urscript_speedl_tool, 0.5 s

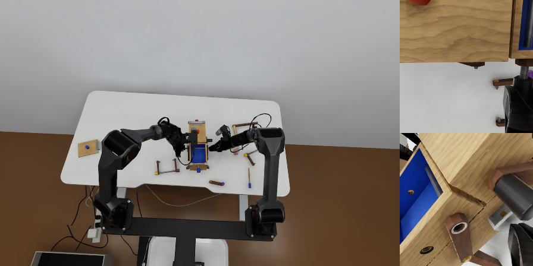R 85 1107 491, -82 57 -4, 41 63 66, 0. L -65 1054 468, 13 99 1, 3 1 -100, 15. Camera 1200, 2 89 46, 100 -2 0

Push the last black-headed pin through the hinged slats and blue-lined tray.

speedl(in_tool([0.001, -0.005, 0.002, 0.01, 0.00, 0.00]), a=5) # right
rq_move(255) # right
speedl(in_tool([0.033, -0.006, 0.001, 0.02, 0.02, 0.02]), a=5) # left
rq_move(255) # left
